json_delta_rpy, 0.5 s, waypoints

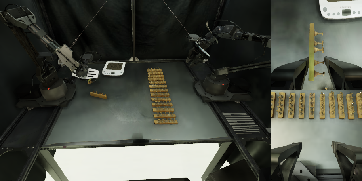R 95 -322 161, 1 57 -82, 100 -1 1, 54. L 91 272 59, 62 -13 -77, -19 -98 1, 27. Camera -696 24 588, 79 -3 -62, -4 -100 -1

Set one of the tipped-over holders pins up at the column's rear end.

{"right": {"position": {"x": 0.1, "y": 0.0, "z": 0.2}, "rotation": {"roll": 0.1, "pitch": 0.0, "yaw": 0.1}}, "left": {"position": {"x": 4.8, "y": -45.5, "z": 19.6}, "rotation": {"roll": -16.9, "pitch": 14.2, "yaw": -17.1}, "grip": 0.00}}
